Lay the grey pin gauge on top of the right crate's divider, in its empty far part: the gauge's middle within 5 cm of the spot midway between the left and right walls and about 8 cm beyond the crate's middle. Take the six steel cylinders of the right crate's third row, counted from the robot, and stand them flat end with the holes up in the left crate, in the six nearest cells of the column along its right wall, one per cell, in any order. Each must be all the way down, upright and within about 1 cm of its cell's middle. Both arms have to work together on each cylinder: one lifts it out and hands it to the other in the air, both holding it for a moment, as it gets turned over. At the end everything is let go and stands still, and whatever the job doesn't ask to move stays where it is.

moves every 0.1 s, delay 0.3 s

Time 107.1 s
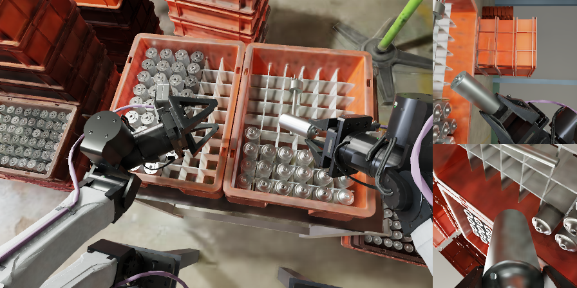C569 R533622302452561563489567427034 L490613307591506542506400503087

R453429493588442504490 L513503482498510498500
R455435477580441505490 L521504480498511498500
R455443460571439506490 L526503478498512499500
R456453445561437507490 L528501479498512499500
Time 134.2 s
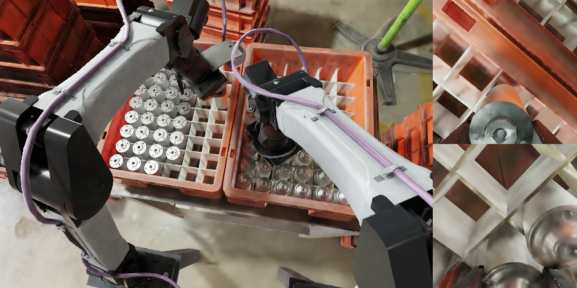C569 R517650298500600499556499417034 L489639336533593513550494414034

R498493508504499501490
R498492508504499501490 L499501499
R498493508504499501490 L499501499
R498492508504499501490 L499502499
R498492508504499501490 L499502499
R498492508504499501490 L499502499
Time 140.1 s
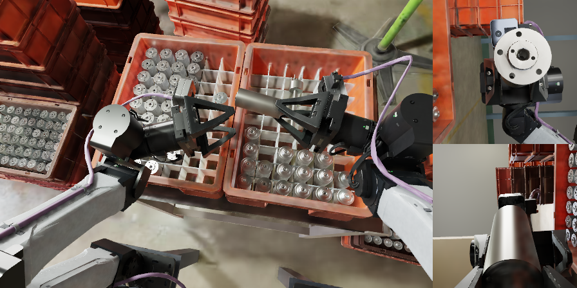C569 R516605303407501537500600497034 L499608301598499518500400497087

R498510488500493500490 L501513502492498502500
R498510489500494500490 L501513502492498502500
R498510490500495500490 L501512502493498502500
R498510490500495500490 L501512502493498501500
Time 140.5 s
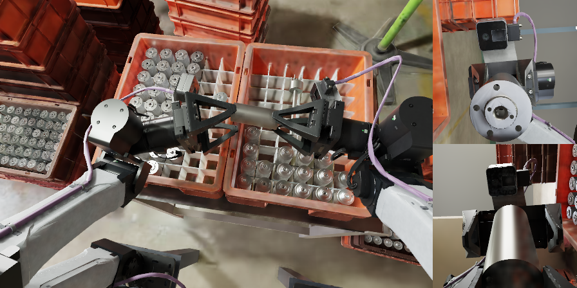C569 R514606299404500528500600498034 L499606300599498515499400495087

R498510490500495500490 L501511503493498501500
R498510490500495500490 L501511502493498501500
R498510490500495500490 L501511502494498501500
R499510491500495500490 L501511503494498501500
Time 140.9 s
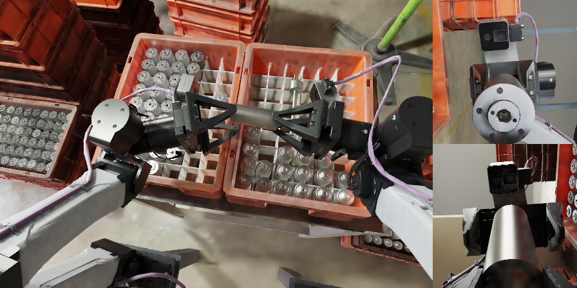C569 R514606298404500527500600498034 L499606300599499515499400496087

R499509492500496500490 L501511503494498501500
R499507495500497500490 L501511503494498501500
R499505496 L501511503494498501500
R500504497 L501511503494498501500
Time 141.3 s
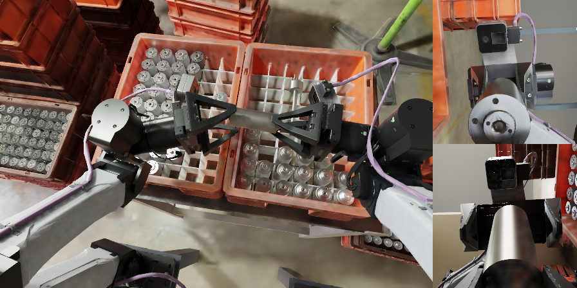C569 R514607297403500525500600498034 L499606300599499515499400497087

R500505497 L500510502495498501500
R500505498 L500508502496497501500
R500505498 L499506501497498501500
R500505498 L499506501497498501500
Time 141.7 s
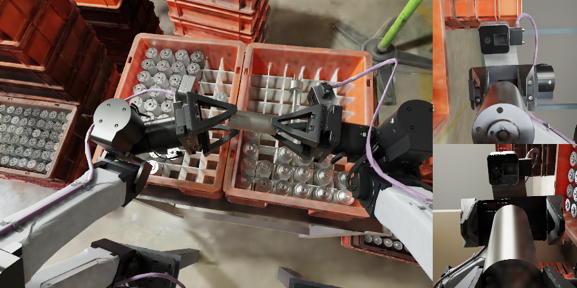C569 R514607297403500524500600498034 L500607300599499514499400499087

R500505498 L499506501497498501500
R500505498 L499506501497498501500
R500505498 L499506501497498501500
R500504499 L499506501497498501500
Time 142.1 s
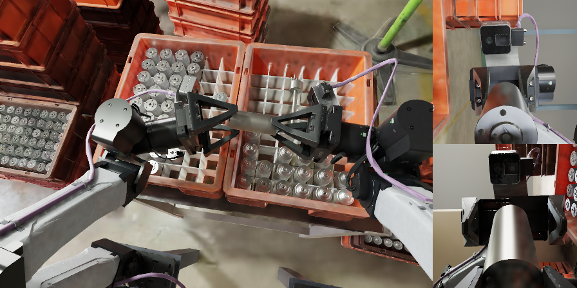C569 R514607296403500524500600498034 L500607300599499514499400500087

L499506501497498501500
L499506501497498501500
L499505500
L499503499
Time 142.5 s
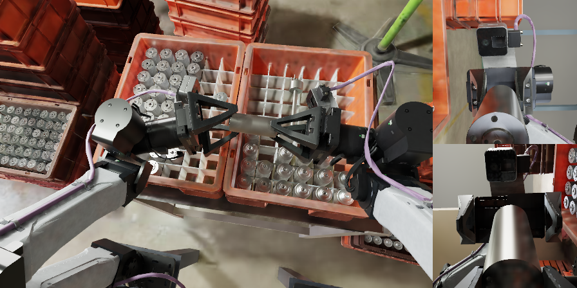C569 R514608296403500523500600498034 L500608301599500515500400500087

hold
hold
hold
hold
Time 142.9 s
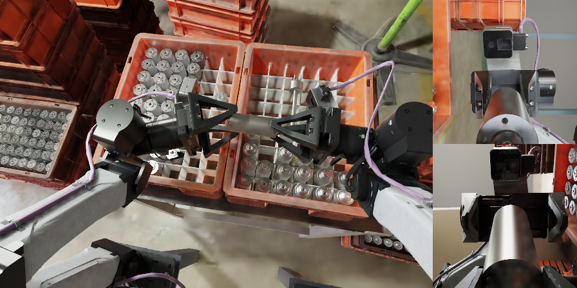C569 R514608296403500523500600498034 L499609301599501516500400502087

hold
hold
L500498499
hold
hold
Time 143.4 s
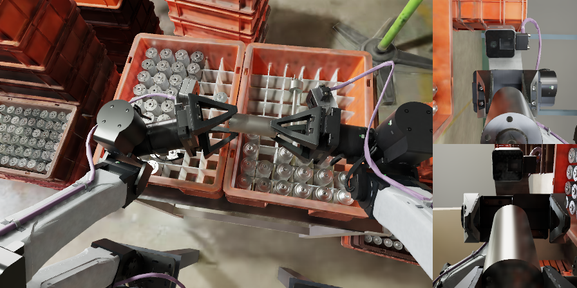C569 R514608296403500523500600498034 L499609301599501516501400503087

hold
hold
L500500500501500500460
L500500500501500500460
L500500500501500500460
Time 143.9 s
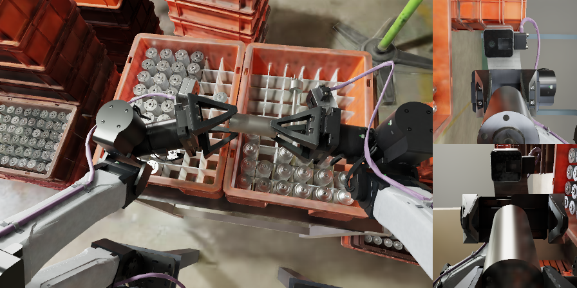C569 R514608296403500523500600498034 L499609301599501516500400503087

L500499500501500500470
L500500500501500500479
R500498500 L500501501500500500486
R500498500 L500501501500500500486
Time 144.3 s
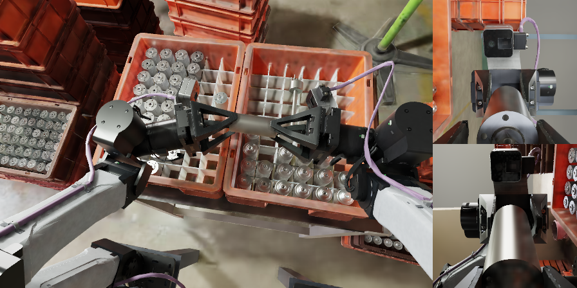C569 R514608296403500523500600498034 L499609300599501516500400502037

L500501501500500500486
R500504500497500500490 L500495501500501499490
R500509500493500501490 L500488501500501498490
R500509500493500501490 L500488501
R500508500494500501490 L501488501
R500507499495500500490 L501487501502500498490
R500506499496500500490 L500486501503500498490
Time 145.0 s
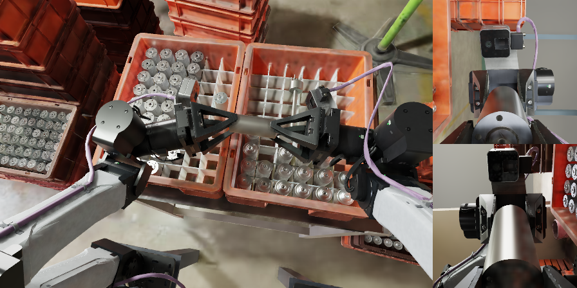C569 R514609296403500523499600496034 L499609300599501517500400503034

R500506499496500500535 L500485501503500498490
R500504499498500500535 L500484501505500497490
R500504499498500500525 L500482501507500497490
R500504500497500500500 L501476501510501496490
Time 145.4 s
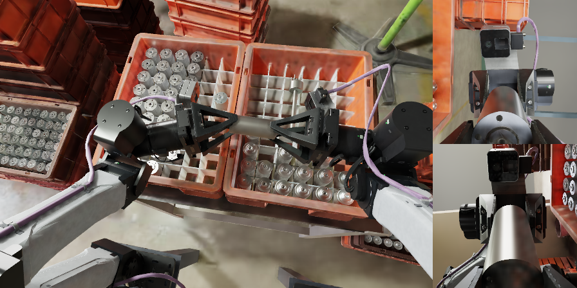C569 R514610296403501523499600493039 L499610300599502517501400507034

R500505500496500500500 L501473501512501495490
R500505500495500500500 L501472501512501495490
R504505499495502501500 L497472502513501495490
R509505498494504501500 L492472503513501495490
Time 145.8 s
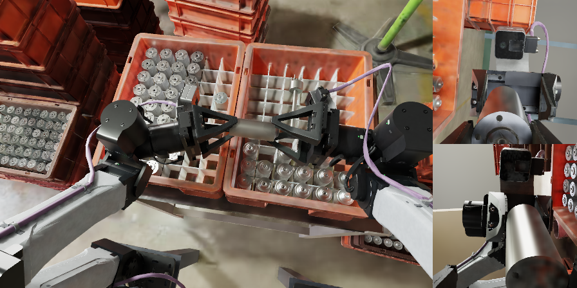C569 R514609296403501523500600496068 L499613300598505517503401513034

R515506496494507501500 L486472504513501495490
R518508494492509501500 L482472505514502496490
R513509494491508502500 L484472505516501497490
R508510496489507502500 L489472505518501499490
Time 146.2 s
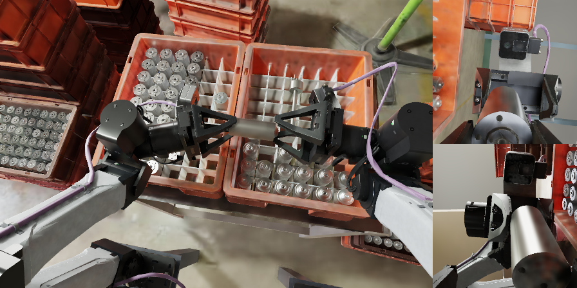C569 R516609296403500525500600498068 L498613301598505518503401513034

R503514498485507502500 L492472507523499503490
R502513501481509502500 L493471511527498507490
R503515502477513501485 L491467518532496513490
R503518504473515500485 L490465526537494518490
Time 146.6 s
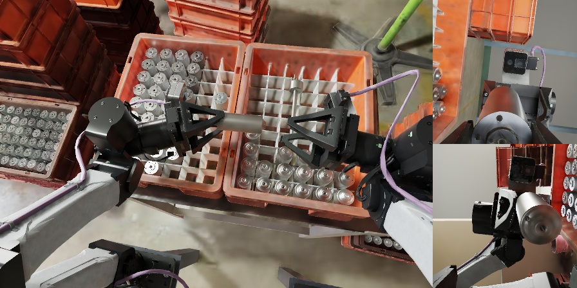C569 R520607294405500532500600499068 L493614304597506522503401514034

R504520506468518496492 L488467529539494525490
R504521507464520492500 L487472529539496530490
R504523505462521487500 L486476528537500535490
R503530500459520484500 L486477527536504538490
